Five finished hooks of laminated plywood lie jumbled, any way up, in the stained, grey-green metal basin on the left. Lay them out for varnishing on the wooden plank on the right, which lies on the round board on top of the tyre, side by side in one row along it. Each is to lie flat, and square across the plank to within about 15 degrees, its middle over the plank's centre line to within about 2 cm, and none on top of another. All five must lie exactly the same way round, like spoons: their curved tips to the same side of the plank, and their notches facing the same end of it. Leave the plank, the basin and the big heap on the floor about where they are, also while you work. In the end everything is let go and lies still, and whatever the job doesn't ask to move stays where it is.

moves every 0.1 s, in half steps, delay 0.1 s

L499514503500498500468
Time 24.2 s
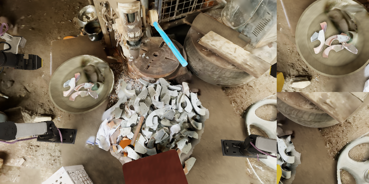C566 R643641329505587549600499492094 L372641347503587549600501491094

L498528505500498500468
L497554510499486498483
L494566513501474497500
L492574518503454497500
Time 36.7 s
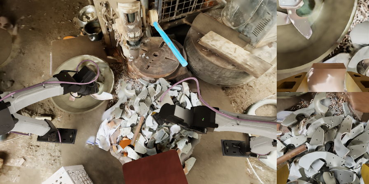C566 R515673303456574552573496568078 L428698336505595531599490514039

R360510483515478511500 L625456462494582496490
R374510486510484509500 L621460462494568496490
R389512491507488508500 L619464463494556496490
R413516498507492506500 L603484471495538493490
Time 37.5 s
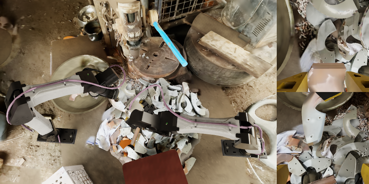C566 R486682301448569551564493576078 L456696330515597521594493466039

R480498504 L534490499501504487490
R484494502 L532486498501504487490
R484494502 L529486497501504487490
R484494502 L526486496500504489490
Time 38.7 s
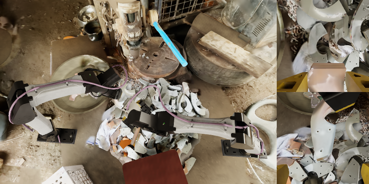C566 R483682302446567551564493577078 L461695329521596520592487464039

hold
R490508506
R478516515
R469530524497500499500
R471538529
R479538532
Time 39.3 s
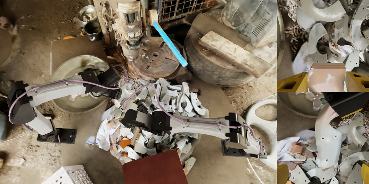C566 R478684303445566550563494577078 L461695329521596520592487464039

R490528523
R492520518
R493516514
R493516514
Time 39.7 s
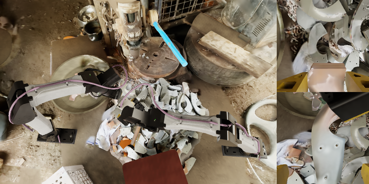C566 R475688307445567550563495577078 L461695329521596520592487464039

R498522516
R500522515
R500520515
R497518514
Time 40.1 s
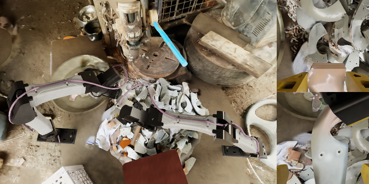C566 R473691308445567550563495577078 L461695329521596520592487464039

R499516513
R502514510
R505512507
R507508506
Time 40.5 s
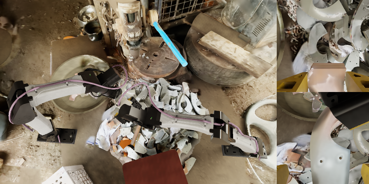C566 R471692309445567550563495577078 L461695329521596520592487464039

R509508505
R509508505
R509508505
R508508503
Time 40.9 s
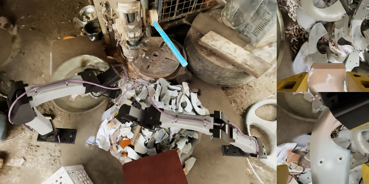C566 R471692309445567550563495577078 L460695329521596520592487464039

R508508503
R504506500
R502504499
R502504499
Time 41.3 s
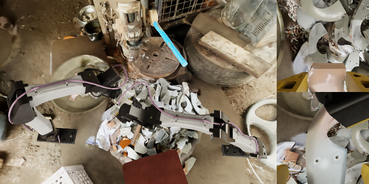C566 R472692310446567550564494577078 L460695329521596520592487464039

hold
hold
hold
R500502500500500500460
R500502500500500500460
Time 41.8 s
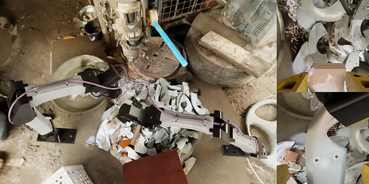C566 R472693310446568550564494577060 L460695329521596520592487464039

R500502500500500500460
R499502498500500500460
R499502498500500500462
R499502498500500500462
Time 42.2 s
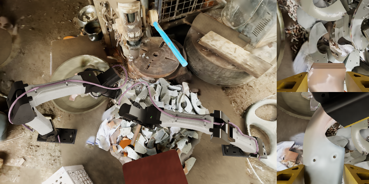C566 R472693310446568550564494577038 L460695329521596520592488463039

R499502498500500500462 L501500502502498499524
L500500500500498500524
L501500502500498500522
hold
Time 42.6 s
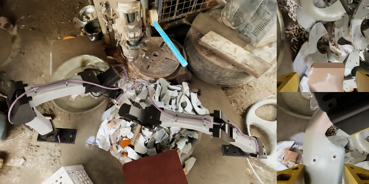C566 R473693310446568550564494577038 L460695329521596520592488463061

R500496500
R500496500
R500496500
R500496500
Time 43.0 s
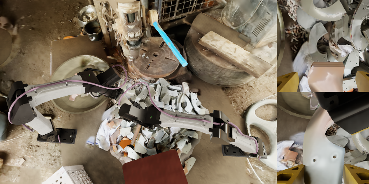C566 R473693310446568550564494577038 L460695329521596520592487464061

R500496500 L500494500
R500496500 L498486501
R508486493 L496468500
R516476487 L494452502
R541460479 L483438507502502499500
R558426472501502508490 L469430508
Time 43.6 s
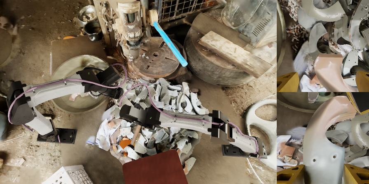C566 R476699310450571549563491577038 L460691329521596520592487464061

R587406476505508517490 L438452523500508500500
R601402483506514526490 L417474536497514499500
R622426498509526527490 L401506542497526497500
R631450514510536526490 L396532536495538498500
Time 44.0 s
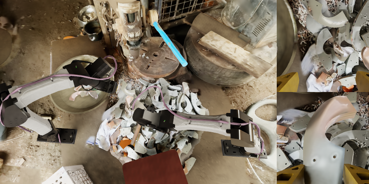C566 R497696305454574550566490575038 L449683336523595522592486464061

R636466533512544523490 L406546534493548494500
R640470547512550523490 L420544537497554488500
R639462567512554523490 L426542541500556483500
R642456585514556524490 L428542540501558480500
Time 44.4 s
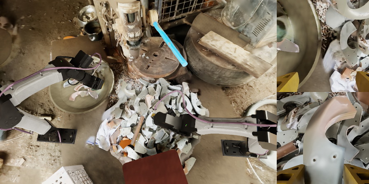C566 R519698306462572558577489563038 L432690343525596516587485453062

R639452599513556523490 L430540541501558480500
R637454604515554520490 L430544541501560480500
R628452614513552516490 L431556537499560481500
R621452619514550514490 L428558536496560480500
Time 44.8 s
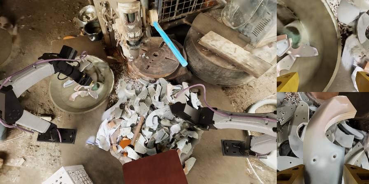C566 R546696322478568570593493536038 L415697353534594509573479435062

R616448626513550512490 L428550536498560479500
R612448627515548509490 L430542539501558476500
R606446630514546507490 L429540537501558476500
R600438634514544507490 L429542533499556477500
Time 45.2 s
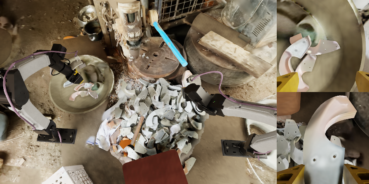C566 R563694340494566575599494513038 L402705360539592501559476423062

R588430643516544507490 L430546530497556475500
R588440643512542504490 L431546526495554476500
R589452641508542499490 L434544518494550474500
R592456637507542497490 L438540512492548475500
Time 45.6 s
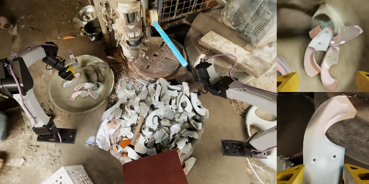C566 R579686363510562578599499488038 L387713370542590493539475412062

R589456635507540497490 L448538504490540476500
R588456628507540497490 L455536501489534478500
R580462612505532496490 L468538491488526481500
R573468600503526497490 L475540486487520484500
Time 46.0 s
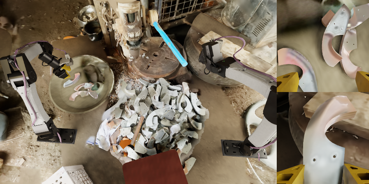C566 R592681386525560576595500468038 L375720377545588487522474406062

R561480577500518496490 L491540478486516486500
R552490565500512496490 L504540473486510486500
R534504540499506496490 L514534471487506488500
R520512522 L517528472488504487500
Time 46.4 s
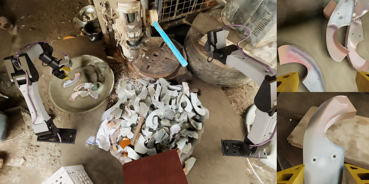C566 R602681400534559573591500458038 L372725378546587482515473405062

R506506510 L517524472489502489500
R501496508 L517522472487502490500
R501492508 L516518474489502489500
R501492508 L515516479489502489500
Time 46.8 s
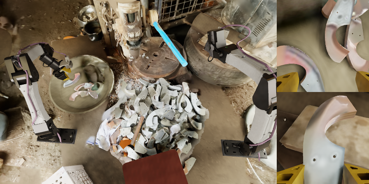C566 R603682400534560573591499458038 L372726377546587482515472405062

R501492508 L514514477489502489500
R501492508 L514514477489502489500
R501490508 L513512480489500489500
R501490508 L514508481490500491500
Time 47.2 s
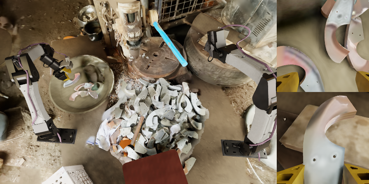C566 R603683400534560572591498459038 L373727377546586481514471405062

R500488506 L512502487493500492500
R502490506 L507496491496500495500
R501494504 L505496496
R501496502
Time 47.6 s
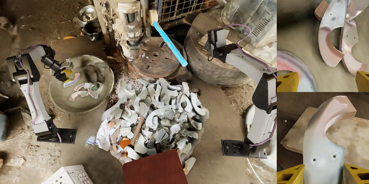C566 R603682401534559573591499459038 L374728374549584477512467406062

hold
hold
hold
R506502509 L507512497503498501493
R509508518 L515526494504498500493
